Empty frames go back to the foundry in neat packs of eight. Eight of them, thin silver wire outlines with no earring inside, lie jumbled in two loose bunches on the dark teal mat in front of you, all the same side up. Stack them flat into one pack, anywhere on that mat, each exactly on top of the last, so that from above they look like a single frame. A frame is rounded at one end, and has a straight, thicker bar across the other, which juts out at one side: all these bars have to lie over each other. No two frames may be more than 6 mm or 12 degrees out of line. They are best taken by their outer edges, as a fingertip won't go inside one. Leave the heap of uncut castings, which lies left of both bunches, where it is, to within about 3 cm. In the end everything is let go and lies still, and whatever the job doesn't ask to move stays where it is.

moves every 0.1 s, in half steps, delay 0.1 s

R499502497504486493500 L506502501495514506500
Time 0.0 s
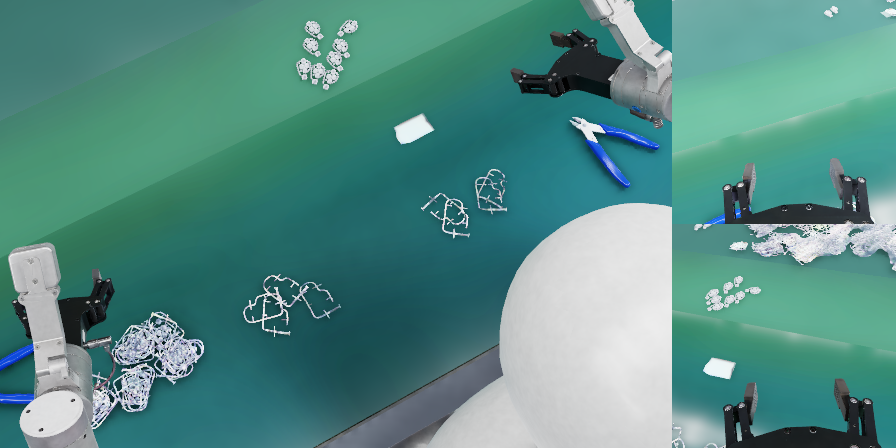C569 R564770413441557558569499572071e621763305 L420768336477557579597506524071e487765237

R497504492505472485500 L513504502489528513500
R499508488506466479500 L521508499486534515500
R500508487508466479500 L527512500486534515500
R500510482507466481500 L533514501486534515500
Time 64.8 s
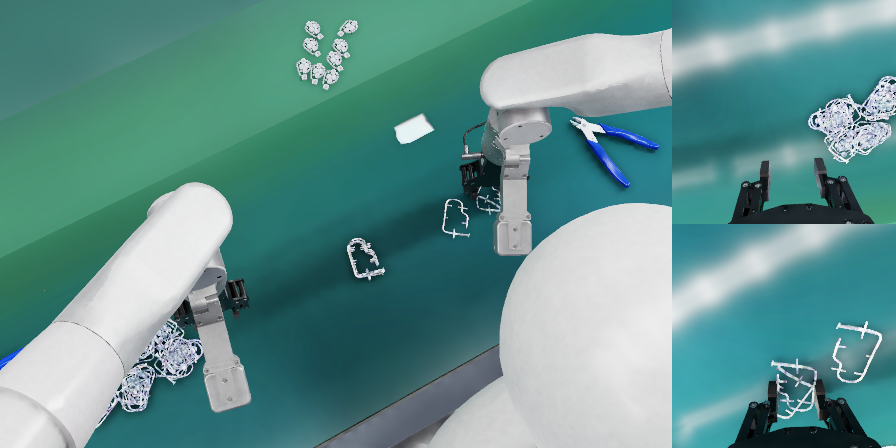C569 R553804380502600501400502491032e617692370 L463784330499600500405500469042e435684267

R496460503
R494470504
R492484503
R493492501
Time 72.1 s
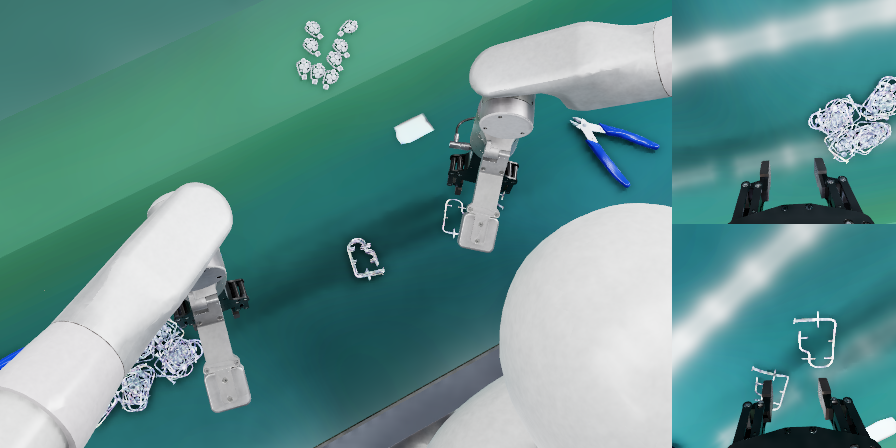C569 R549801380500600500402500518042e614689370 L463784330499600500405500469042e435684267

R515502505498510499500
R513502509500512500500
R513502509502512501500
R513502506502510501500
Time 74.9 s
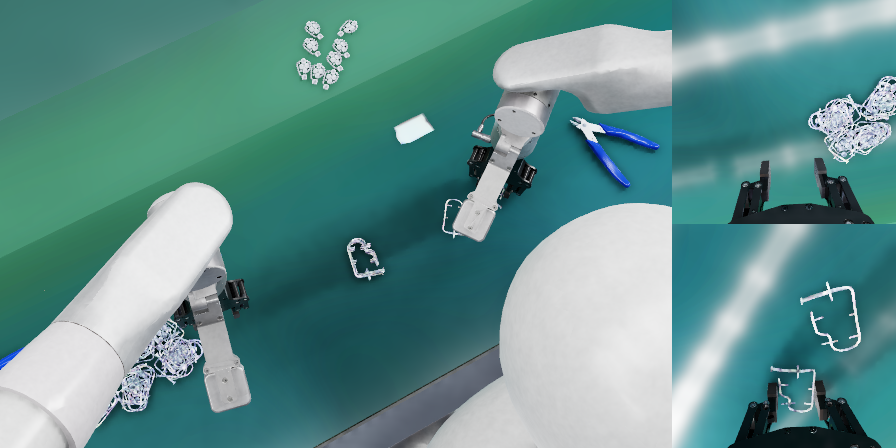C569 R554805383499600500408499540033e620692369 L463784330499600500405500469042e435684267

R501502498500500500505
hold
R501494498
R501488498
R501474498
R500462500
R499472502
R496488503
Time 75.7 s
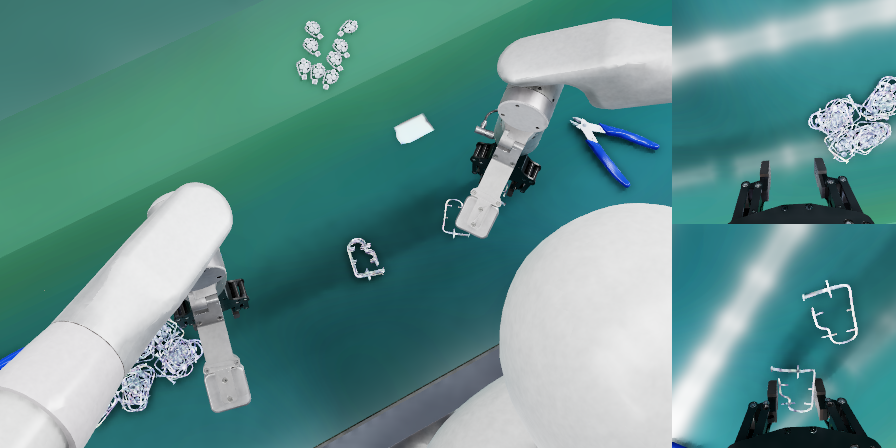C569 R555801383499600500408499540033e621691369 L463784330499600500405500469042e435684267

hold
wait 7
R492496494500492500500
R483492489500486500500
R463490479500482500500
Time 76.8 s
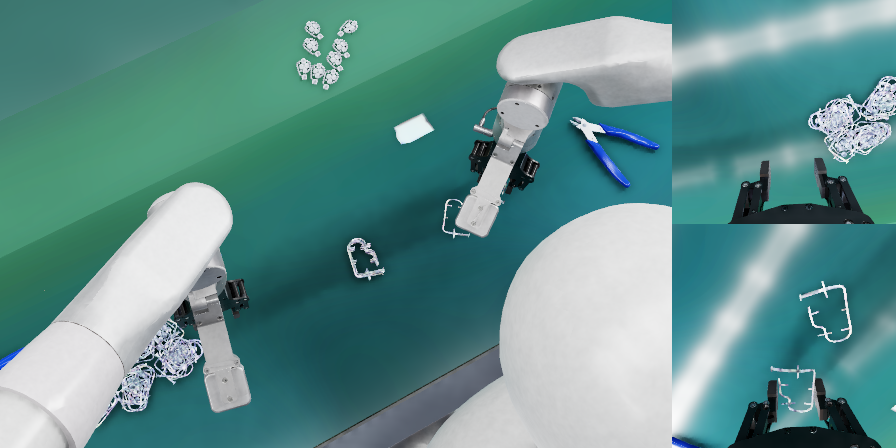C569 R552800381500600500406500534033e618690369 L463784330499600500405500469042e435684267

R449488472500482500500
R438490462500480500500
R437492462500482500500
R460498473498490499500
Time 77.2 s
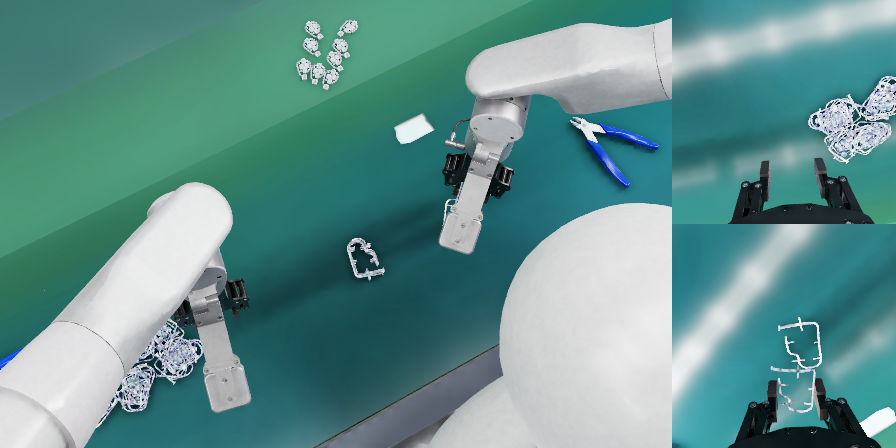C569 R542798375500600500403499524033e612690371 L463784330499600500405500469042e435684267

R461500476498490499500
R452500471500486500500
R442498464500482500500
R445500466500482500500
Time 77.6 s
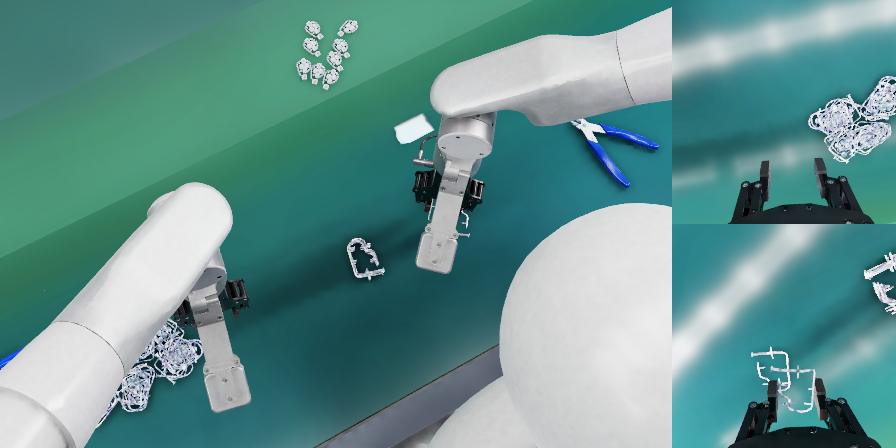C569 R533797370500600500401500515033e602690371 L463784330499600500405500469042e435684267

R446502469500482500500
R450504470498482499500
R455504473498482499500
R457504474500482500500
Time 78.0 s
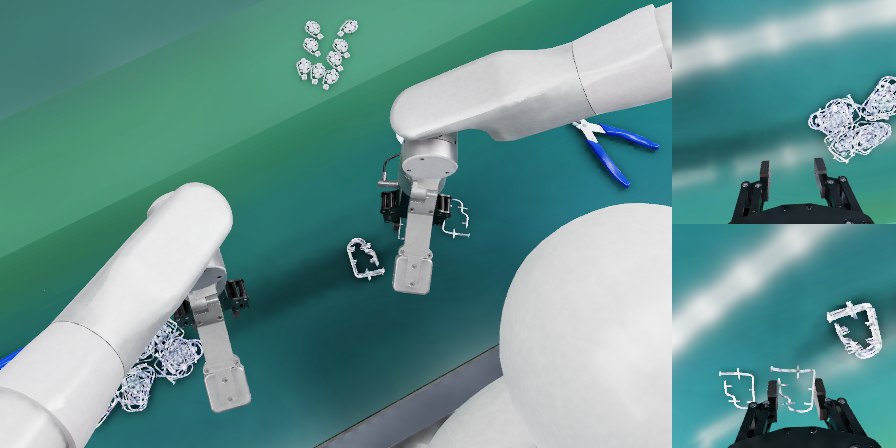C569 R522797364500600499400500503033e592691371 L463784330499600500405500469042e435684267

R461506476500482500500
R464506478500482500500
R470508480500484500500
R471508481500484500500
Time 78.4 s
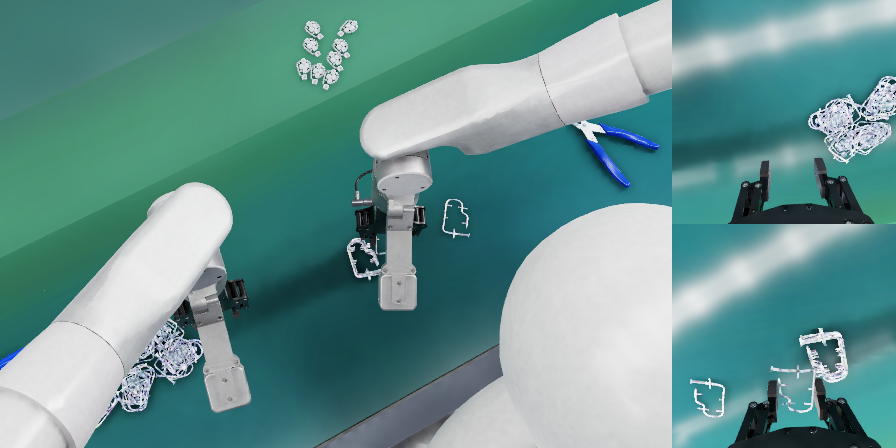C569 R515798359500600500400500491033e585692370 L463784330499600500405500469042e435684267

R483506489500490500500
R486506493498490499500
R486508493498488499500e475492492
R487508491500490500500e477490493
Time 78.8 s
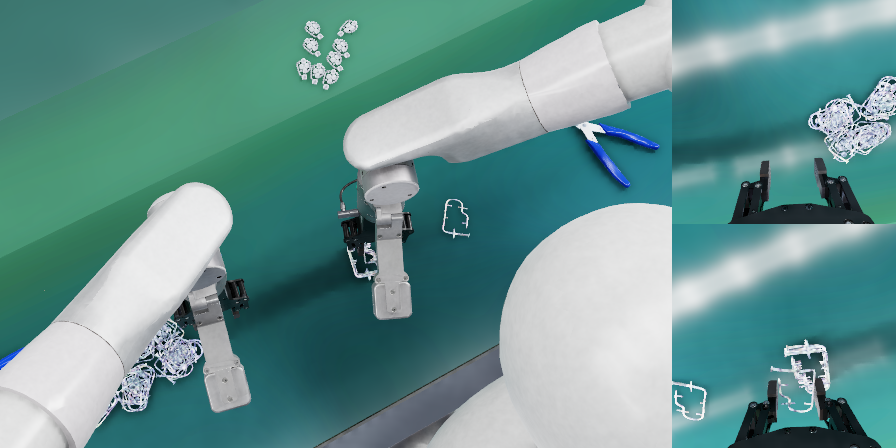C569 R512799357500600498402500483033e581692369 L463784330499600500405500469042e435684267

R490506497503488499500
R491506500500488500500
R492508498500490500500
R495510497500488500500
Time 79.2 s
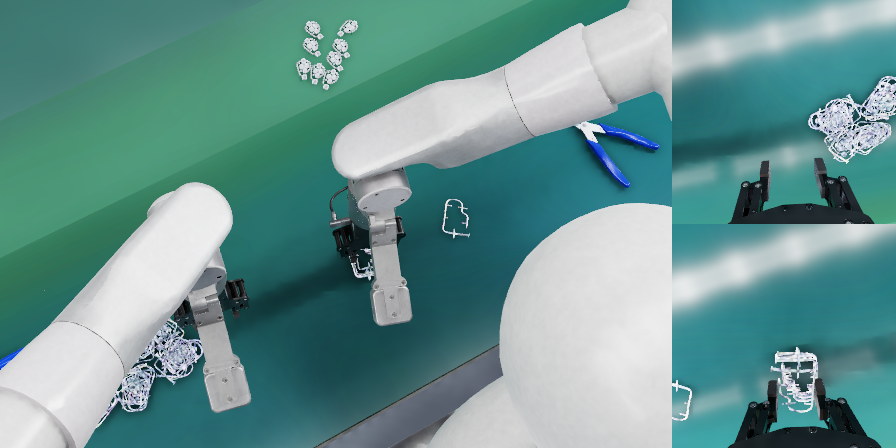C569 R509800356500600499403500475033e577692368 L463784330499600500405500469042e435684267

R496512496500484500500
R498510499500490500500
R500508500
R502506501
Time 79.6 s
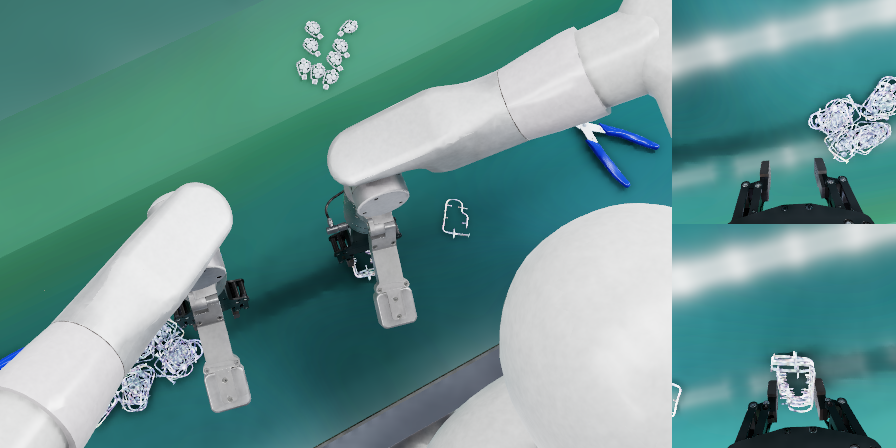C569 R509801355500600499405500469033e576692368 L463784330499600500405500469042e435684267

R502506501
R502504501
R502504501
hold
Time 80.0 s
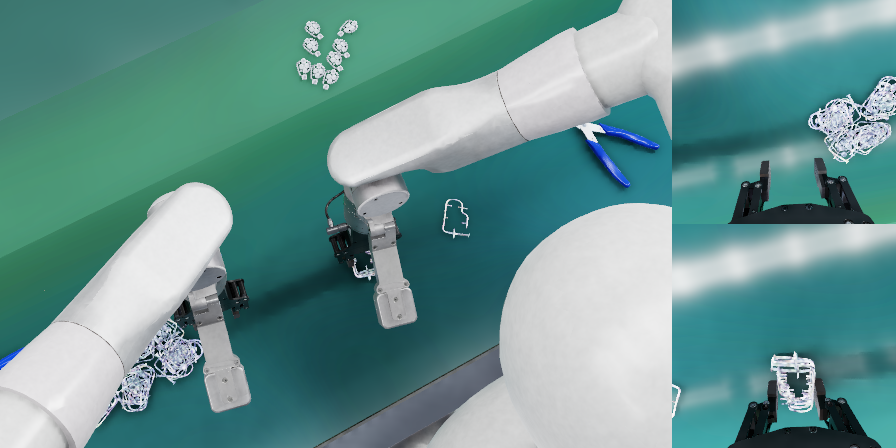C569 R509801355500600499405500468033e576692368 L463784330499600500405500469042e435684267

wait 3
R500500500500500500514
R500498500500500500510
R500494500500500500507
R500492500
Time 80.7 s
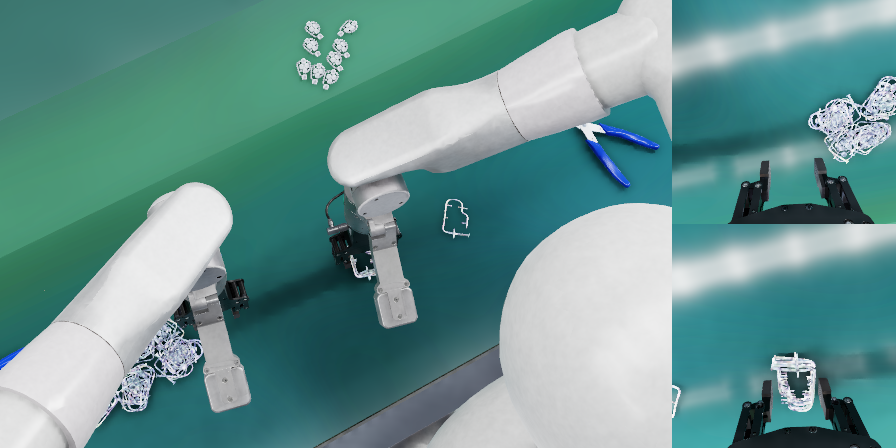C569 R509801356500600499405500468043e576692368 L463784330499600500405500469042e435684267

R505486503500504500500
R513480506500510500500
R531482518500514500500
R546484525500514500500
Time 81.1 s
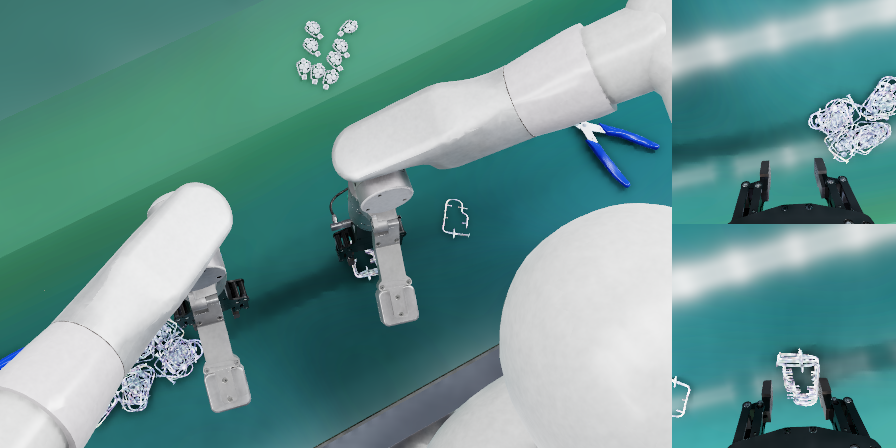C569 R513799357500600499403500474043e581690369 L463784330499600500405500469042e435684267

R555492530502514501500
R555496530502512501500
R553500529500512500500
R549500527500514500500
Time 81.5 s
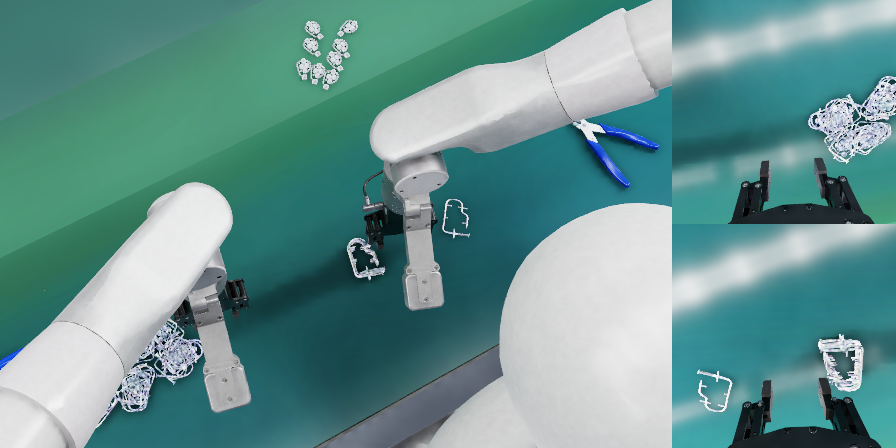C569 R524798362500600499402500483043e590689371 L463784330499600500405500469042e435684267

R546502525500514500500
R542504523502514501500
R538504521502514501500
R536504518500512500500
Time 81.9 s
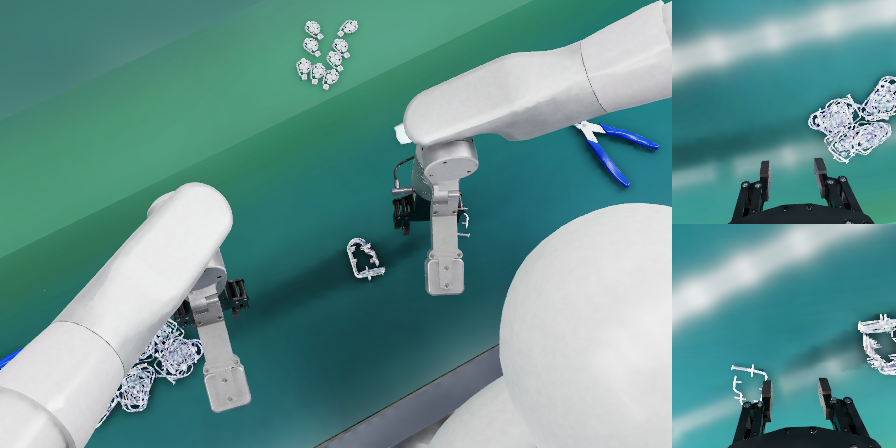C569 R531799366500600499400500491043e597688371 L463784330499600500405500469042e435684267

R532504516500512500500
R529504514502514501500
R518500509502508501500
R514500507500508500500
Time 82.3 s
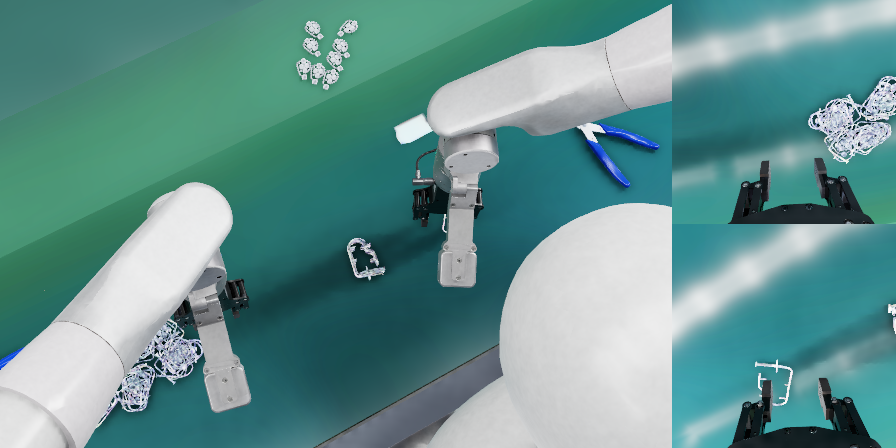C569 R536800369500600500400500498043e602688371 L463784330499600500405500469042e435684267

R513502509500508500500e521512499
R514502507500508500500e520512501
R512504504500510500500
R510504503500510500500
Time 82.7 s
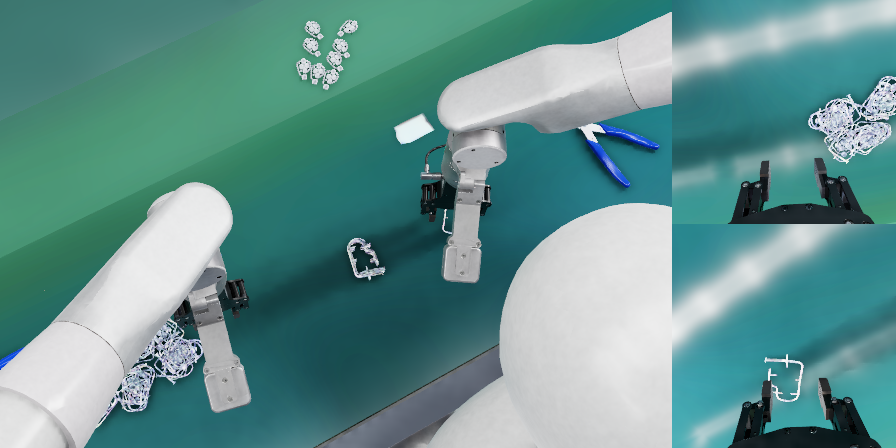C569 R539801370500600500400500503043e605690371 L463784330499600500405500469042e435684267

R510504503500508500500
R510504503500510500500
R510504503500512500500
R507504499500510500500
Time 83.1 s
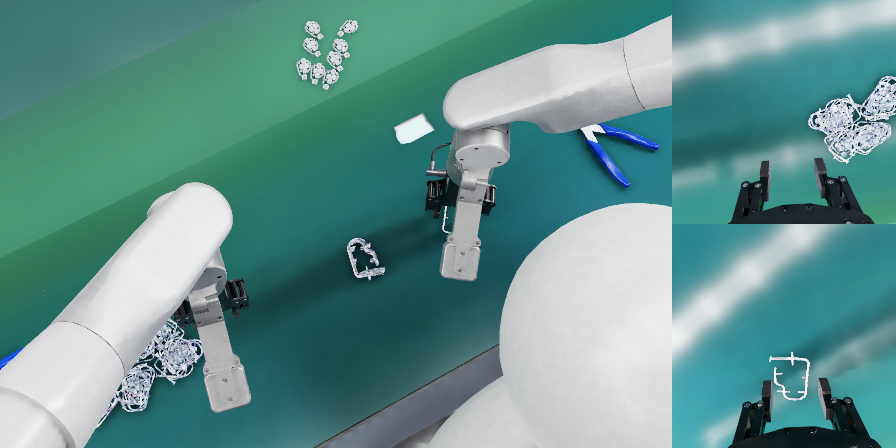C569 R540802371500600501401500511043e607690371 L463784330499600500405500469042e435684267

R504504497500508500500
hold
hold
hold
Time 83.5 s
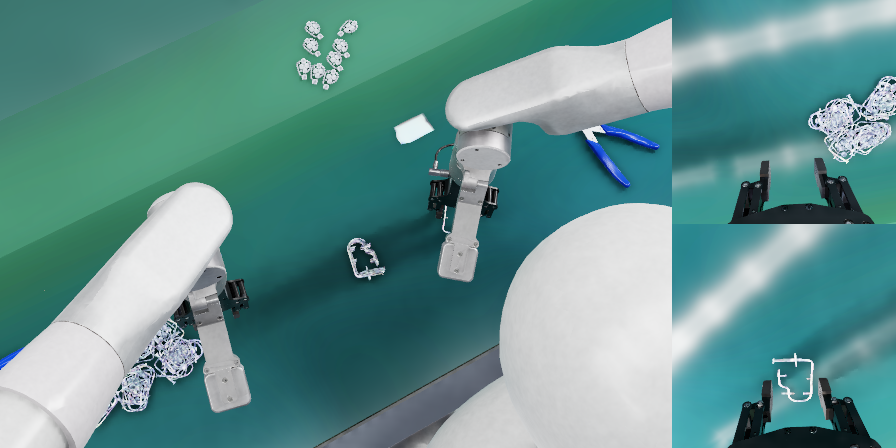C569 R541802371500600501401500513043e607691371 L463784330499600500405500469042e435684267

hold
R500508500
R500520500
R502520501
R502516501
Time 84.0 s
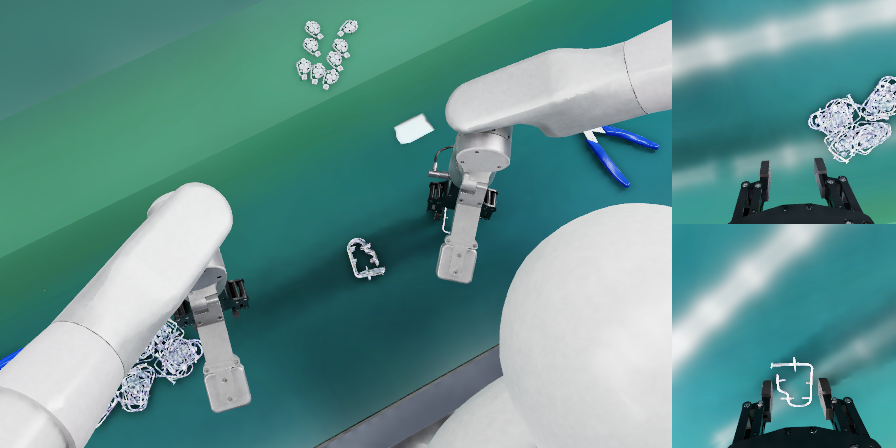C569 R541805371500600500401500514043e607692371 L463784330499600500405500469042e435684267

R501510503
R502506501
R500502500500500500486
R500502500500500500486
